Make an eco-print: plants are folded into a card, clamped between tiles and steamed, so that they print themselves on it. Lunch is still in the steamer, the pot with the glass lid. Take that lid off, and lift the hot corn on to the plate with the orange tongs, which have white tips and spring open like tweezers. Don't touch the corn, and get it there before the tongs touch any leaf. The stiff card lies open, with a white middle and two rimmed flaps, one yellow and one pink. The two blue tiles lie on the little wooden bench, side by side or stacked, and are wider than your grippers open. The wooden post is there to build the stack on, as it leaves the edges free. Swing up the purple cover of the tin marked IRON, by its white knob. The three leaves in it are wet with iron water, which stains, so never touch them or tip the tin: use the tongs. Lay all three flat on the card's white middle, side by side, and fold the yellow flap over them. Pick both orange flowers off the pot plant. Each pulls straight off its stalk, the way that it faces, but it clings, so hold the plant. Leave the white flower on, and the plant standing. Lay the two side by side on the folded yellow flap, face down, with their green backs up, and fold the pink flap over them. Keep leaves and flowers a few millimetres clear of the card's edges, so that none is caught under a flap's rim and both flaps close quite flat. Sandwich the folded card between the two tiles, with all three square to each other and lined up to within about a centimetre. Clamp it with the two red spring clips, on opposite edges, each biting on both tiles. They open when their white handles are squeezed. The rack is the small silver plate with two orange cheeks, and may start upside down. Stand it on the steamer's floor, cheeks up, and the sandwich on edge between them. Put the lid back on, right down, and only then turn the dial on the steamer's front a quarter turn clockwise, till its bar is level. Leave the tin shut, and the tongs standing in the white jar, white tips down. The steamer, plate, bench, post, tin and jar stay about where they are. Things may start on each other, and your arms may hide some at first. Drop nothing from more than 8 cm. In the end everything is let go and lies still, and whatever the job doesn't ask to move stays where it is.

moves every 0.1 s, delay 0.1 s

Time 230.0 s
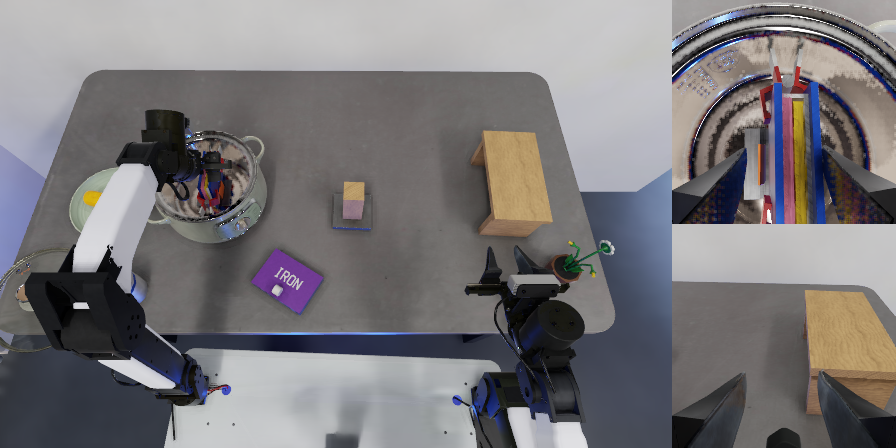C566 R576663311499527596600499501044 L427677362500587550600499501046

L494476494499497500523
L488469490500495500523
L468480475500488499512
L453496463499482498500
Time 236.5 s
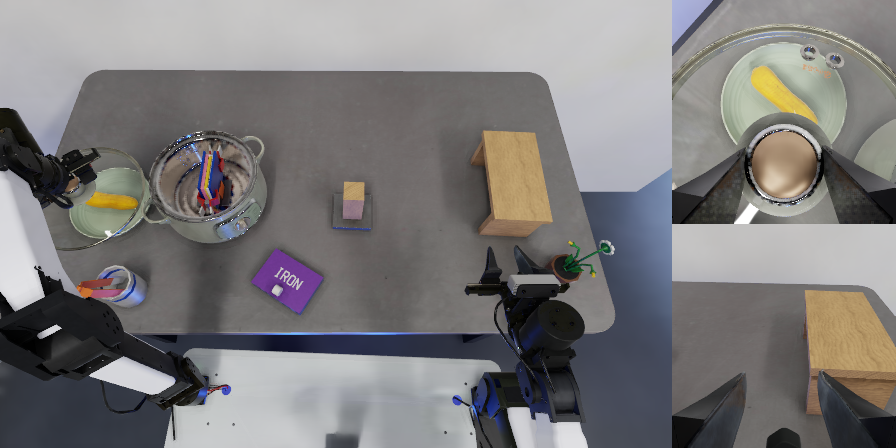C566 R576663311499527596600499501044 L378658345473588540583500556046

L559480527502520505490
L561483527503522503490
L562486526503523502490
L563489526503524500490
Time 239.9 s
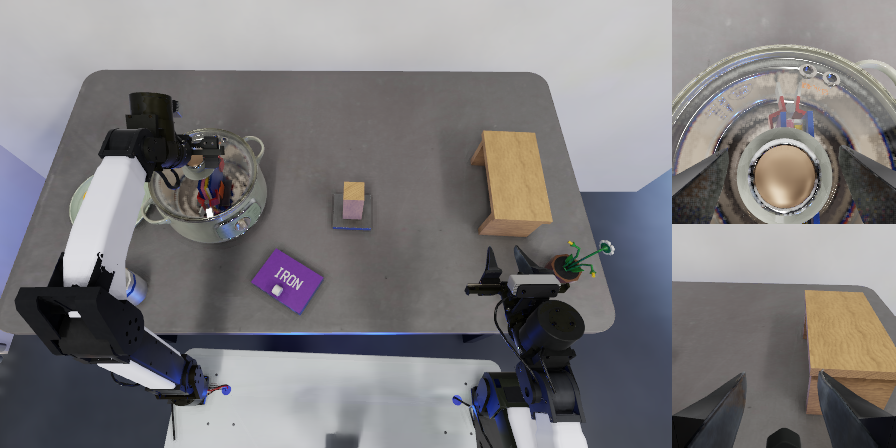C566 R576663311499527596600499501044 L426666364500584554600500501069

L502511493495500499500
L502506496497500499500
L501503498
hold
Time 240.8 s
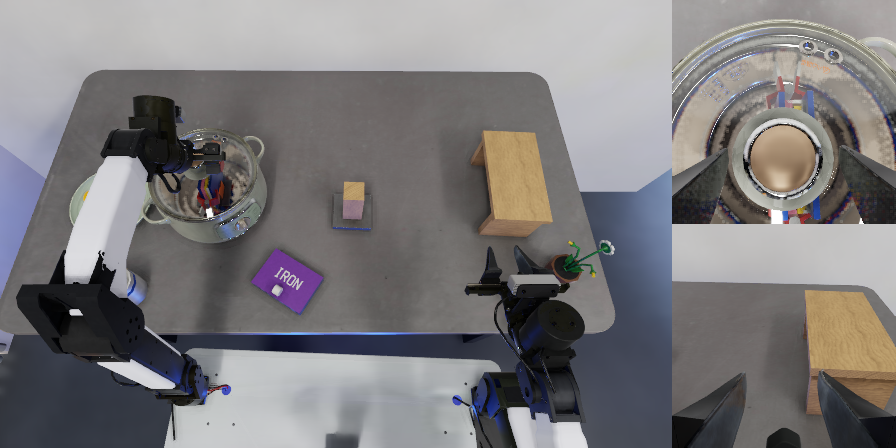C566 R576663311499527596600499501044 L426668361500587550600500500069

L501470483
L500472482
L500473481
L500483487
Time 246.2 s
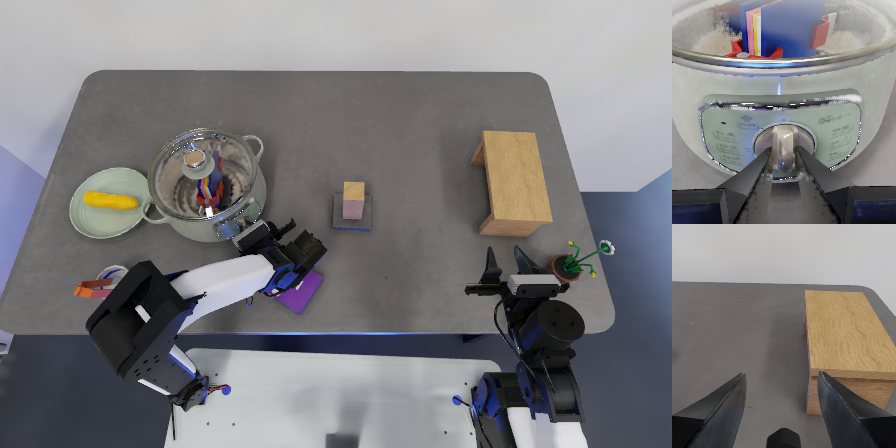C566 R576663311499527596600499501044 L448690335441538571577502563015

L499502501485508515490
L499502501484509516490
L500502500483509516490
L500502500483509515490
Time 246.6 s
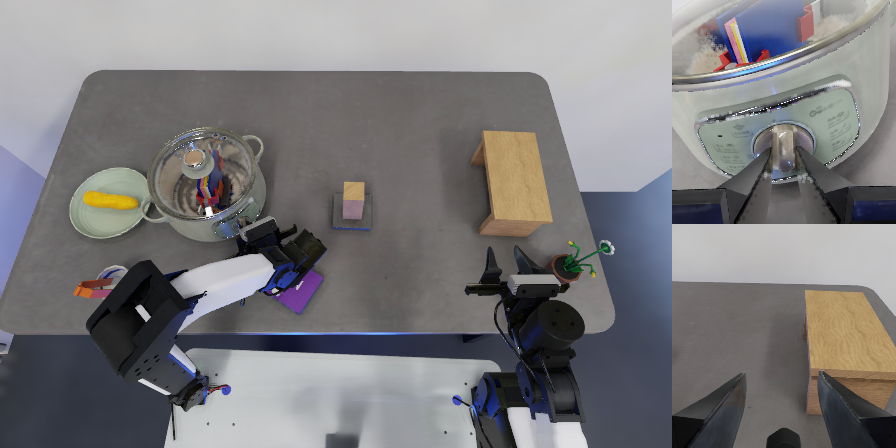C566 R576663311499527596600499501044 L448690335441538571580527553014

L500502500483510516490
L501502500484510516490
L501502501484510515490
L501502501484510515490
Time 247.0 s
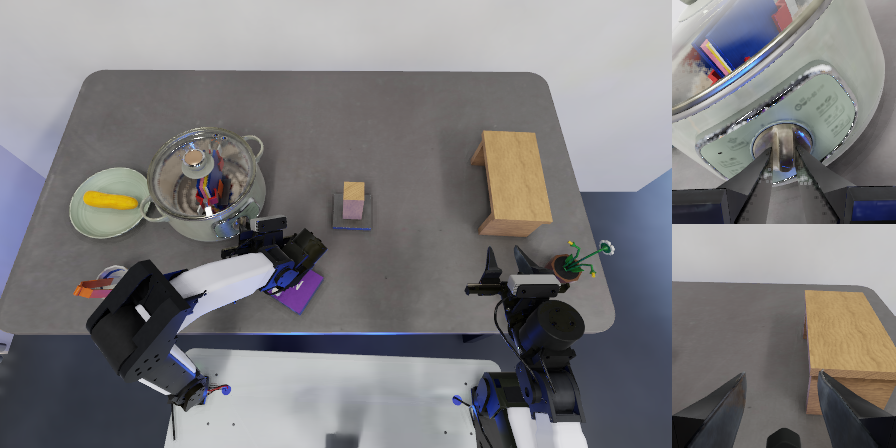C566 R576663311499527596600499501044 L448690335441539570576555534014

L501502501483510515490
L501502501484510515490
L501502500484510515490
L502502501484510515490
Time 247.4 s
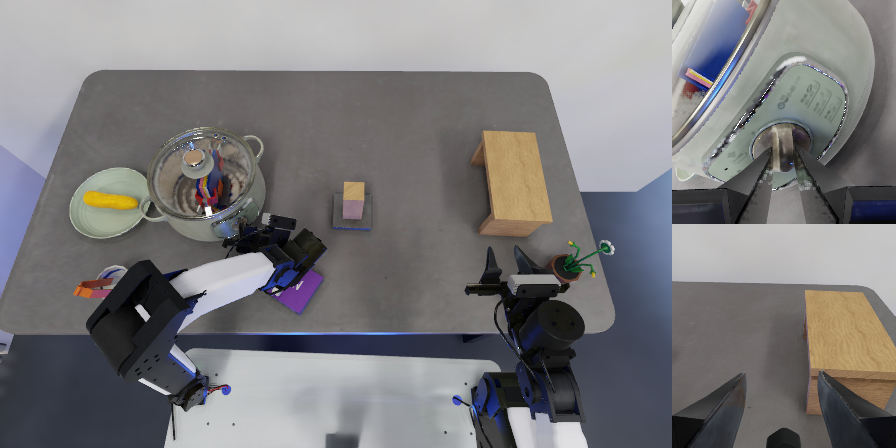C566 R576663311499527596600499501044 L448691335441540570566573515014

L502502501484510515490
L502502501483510515490
L502501501484510515490
L501501501484511515490
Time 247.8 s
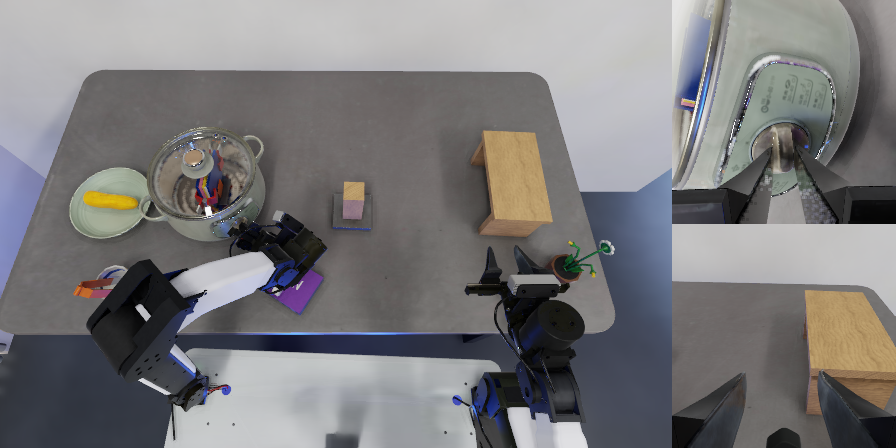C566 R576663311499527596600499501044 L448691335441541569547587489013

L501501501484511515490
L502501501484510515490
L501501501490506509490
L501501501496503503490
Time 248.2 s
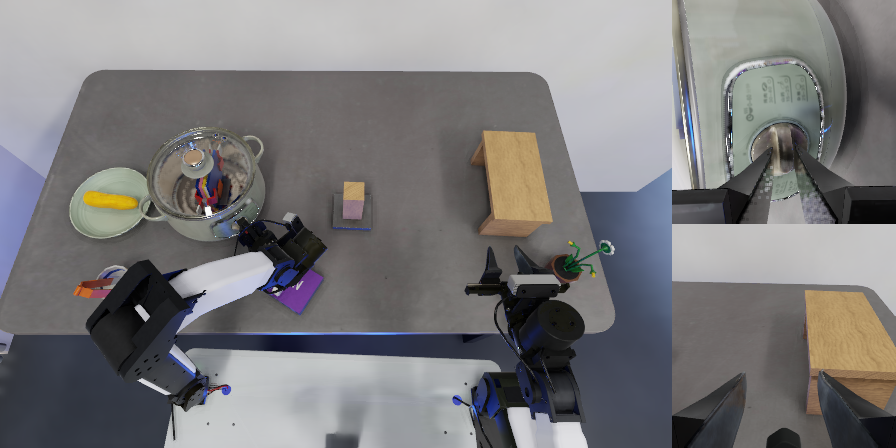C566 R576663311499527596600499501044 L448691334441542569529591470013

L501500502
L501500502
hold
hold
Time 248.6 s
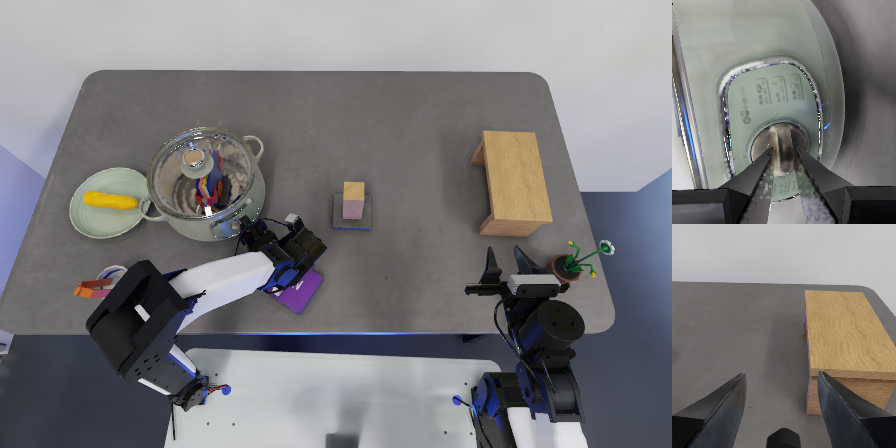C566 R576663311499527596600499501044 L448691334441542569525591466013

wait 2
L501501501501499498514
L501500501501499498511
L501501501501500498508
L503501500
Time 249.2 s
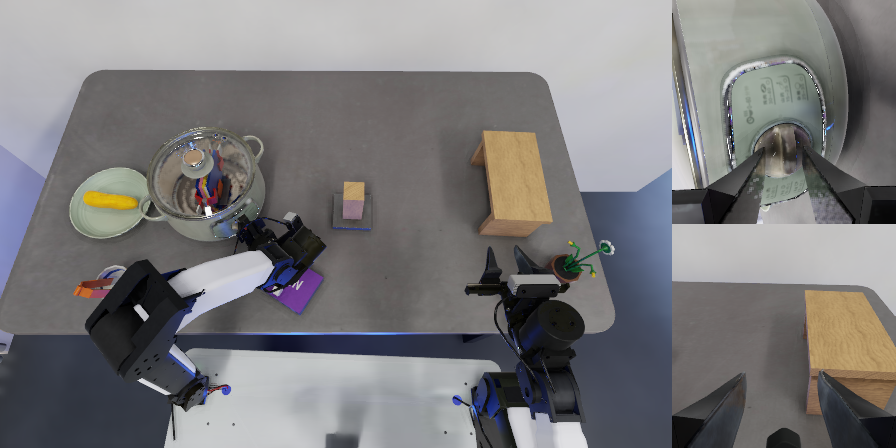C566 R576663311499527596600499501044 L447691335441542569527591468023

L503501500
hold
hold
hold
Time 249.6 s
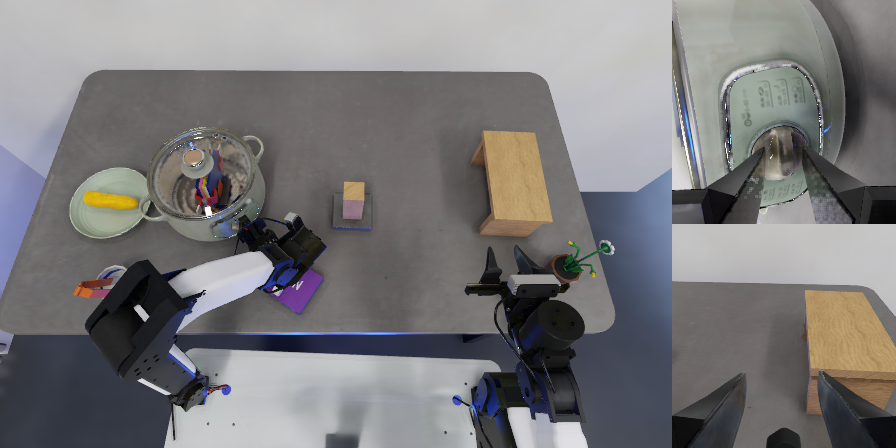C566 R576663311499527596600499501044 L448691335442543569527591467023

L505499494
L510498489
L513494484
L512491482
L513485477500497498540
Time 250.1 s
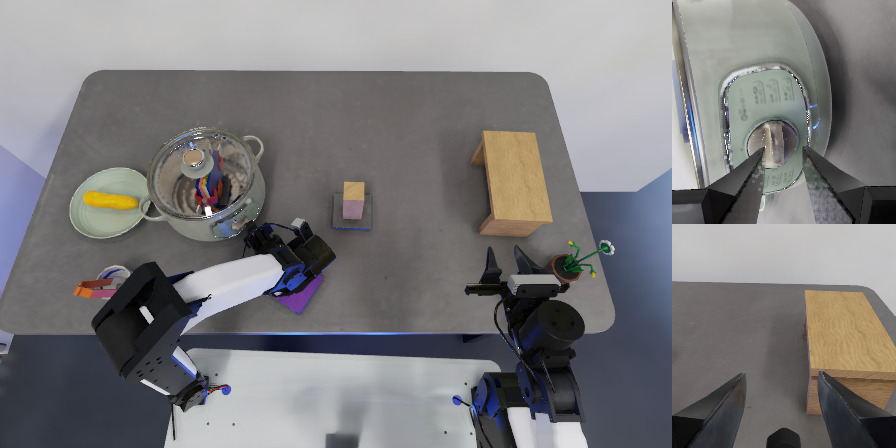C566 R576663311499527596600499501044 L453690331443544570528590466023

L513481473499495495540
L497482477495491485540
L482485483493487477530
L476486489494485472518
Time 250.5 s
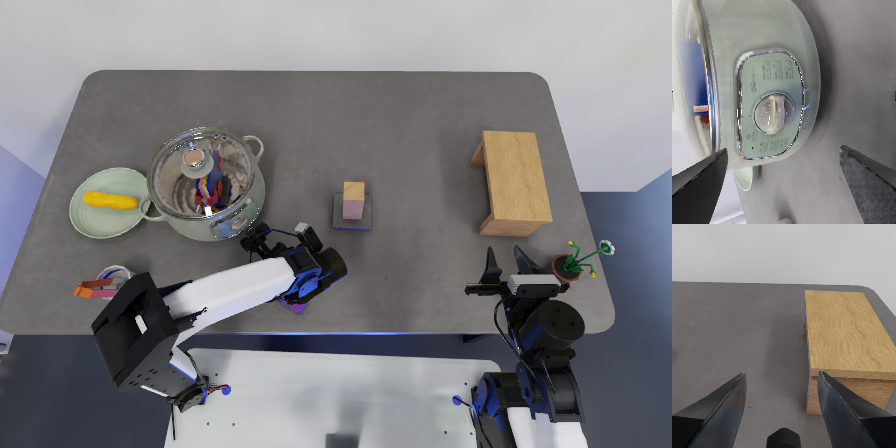C566 R576663311499527596600499501044 L455683323445554564542584466076

L477488490494486471506
L476489491496488469500
L477488492499489469500
L479487493504491469500
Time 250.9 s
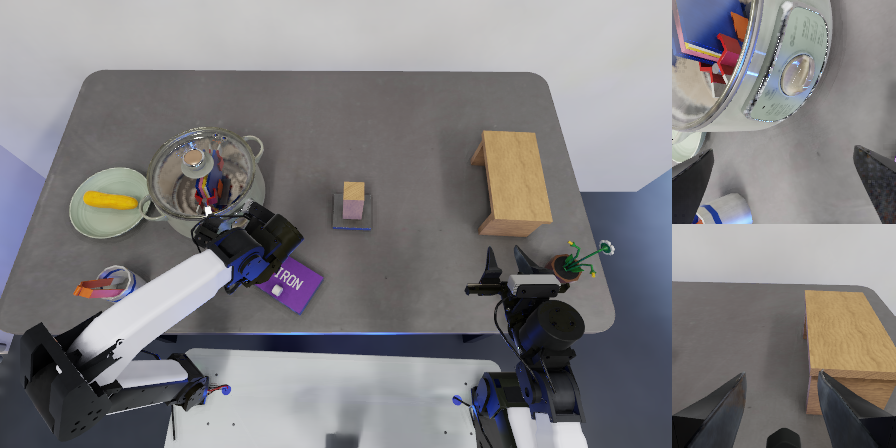C566 R576663311499527596600499501044 L444676319464578550581553475087

L479486494507492469500
L478484496512493470500
L479483497516493472500
L481483498519495478500
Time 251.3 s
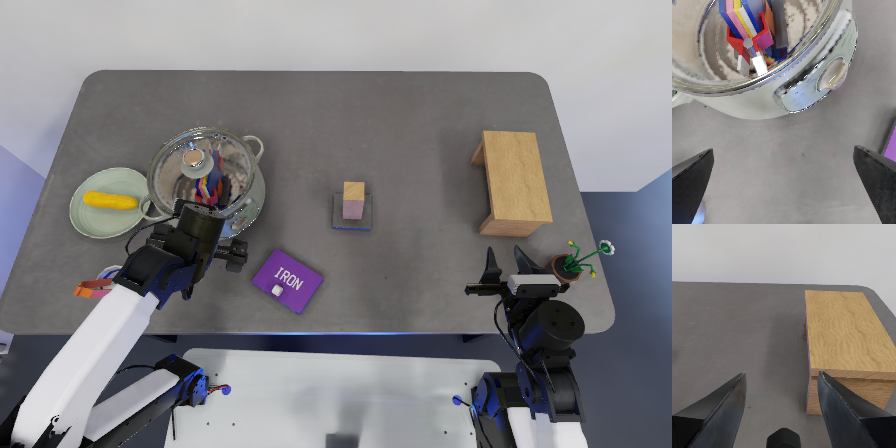C566 R576663311499527596600499501044 L435671317486582556597523491087

L483483499521496482500
L487486501518498488500
L490487502516499493500
L496491502510500497500
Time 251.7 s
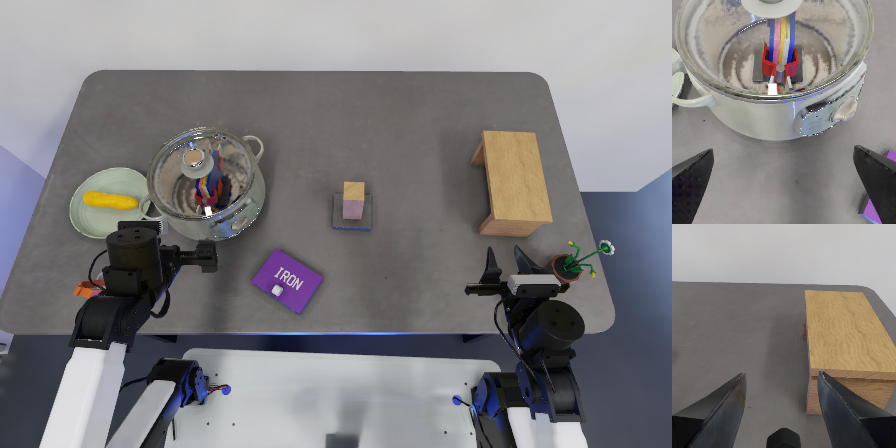C566 R576663311499527596600499501044 L427665316499567574600500502087

L499494503505501499500
L500497503
L500497502
L500498501
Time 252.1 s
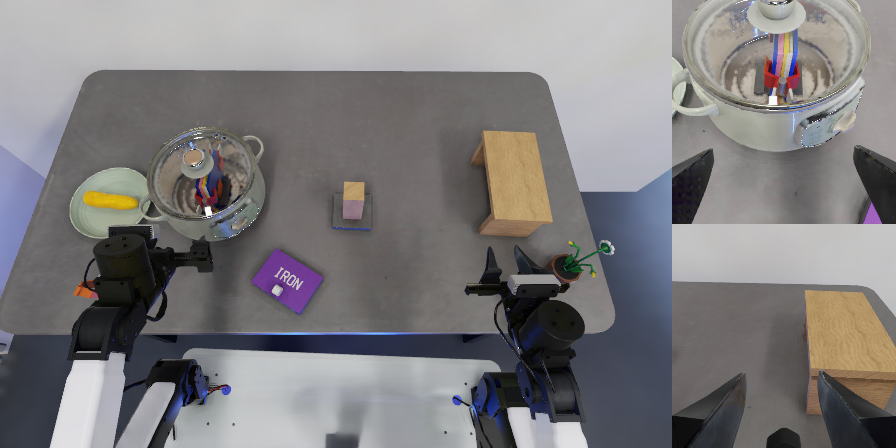C566 R576663311499527596600499501044 L427664316500565576600499501087

L500498501
L500498501
hold
hold
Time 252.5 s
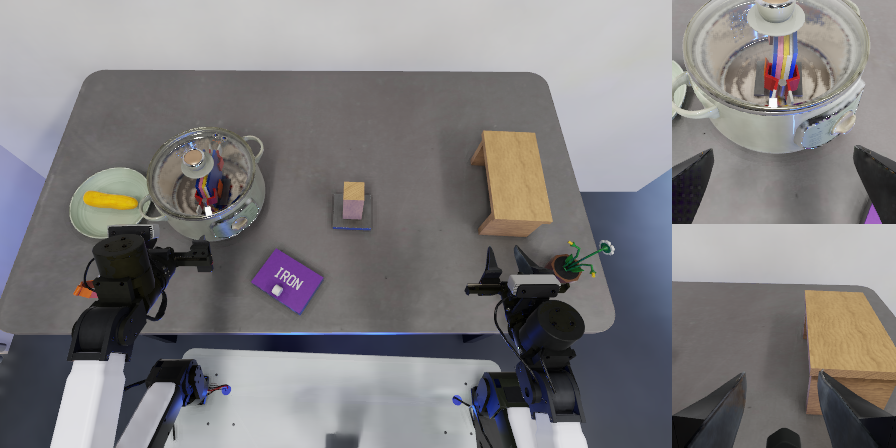C566 R576663311499527596600499501044 L427664316500564577600499501087

hold
hold
hold
hold
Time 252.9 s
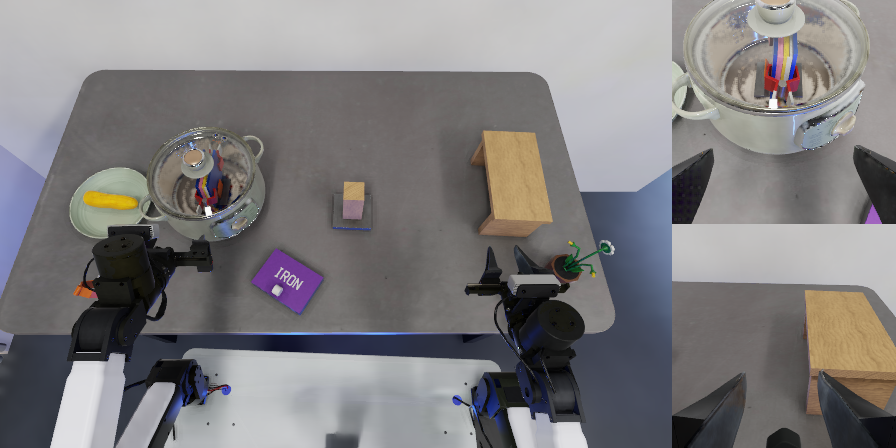C566 R576663311499527596600499501044 L427663316500564577600499501087

hold
hold
hold
hold
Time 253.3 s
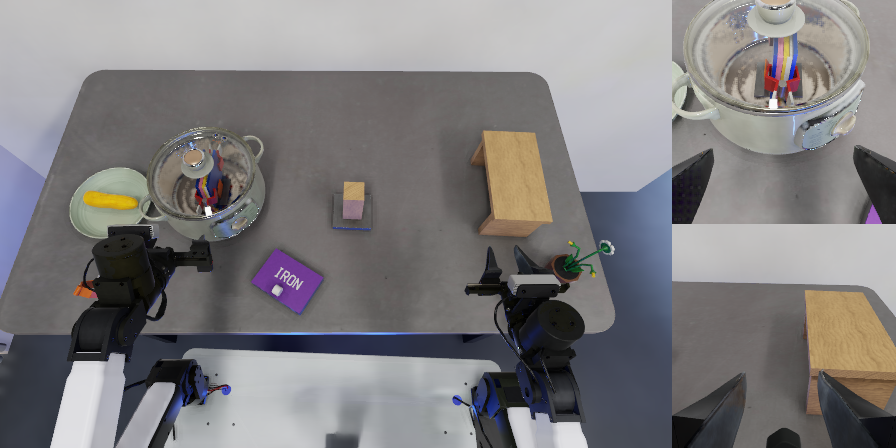C566 R576663311499527596600499501044 L427663316500564577600499501087

hold
hold
hold
hold
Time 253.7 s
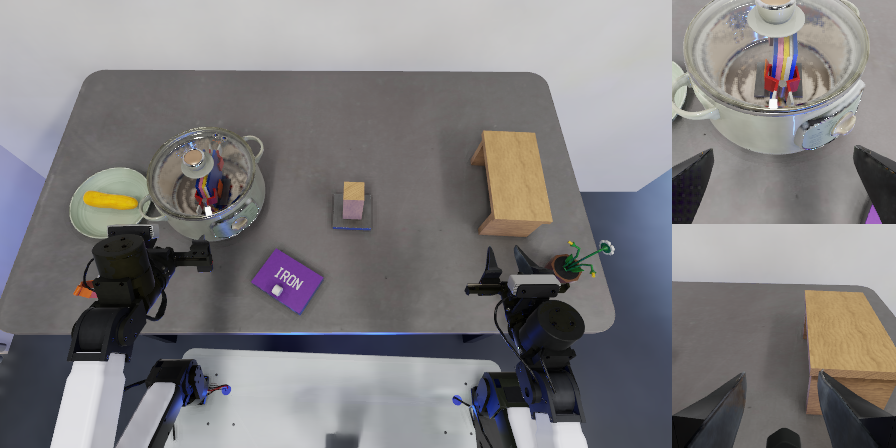C566 R576663311499527596600499501044 L427663316500564577600499501087

done
